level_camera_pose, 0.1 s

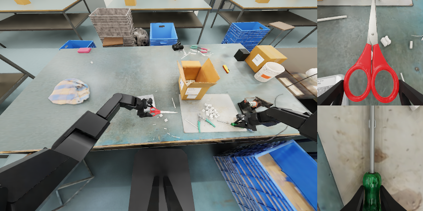R 551 618 200, -31 95 8, 26 0 97, 21. L -51 553 276, 71 71 0, 0 0 -100, 69. Base. Camera 637, 0 86 50, 100 0 0
R638654300469595508526500597021 L487638319571571500500500400069 B500500500

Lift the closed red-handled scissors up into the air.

R638655300470595508526500597042 L487638319571571500500500400040
